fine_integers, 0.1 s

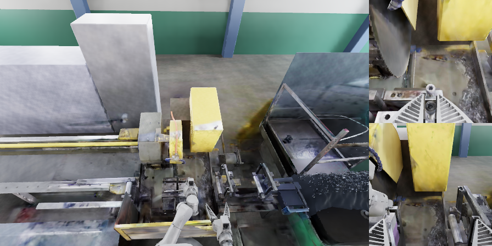R 334 -260 534, 92 0 -38, 0 -100 -1, 119. L 561 -104 404, 76 -1 -65, -2 -100 0, 15. Camera -42 -15 1678, 70 -4 -71, -4 -100 2
33369,-25991,53376,-26068,79,-17429,11912,56053,-10364,40363,28445,-286,13174,1477

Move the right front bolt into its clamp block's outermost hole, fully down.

33369,-25991,53376,-26068,79,-17429,11912,56088,-10348,39530,28442,-330,13233,921
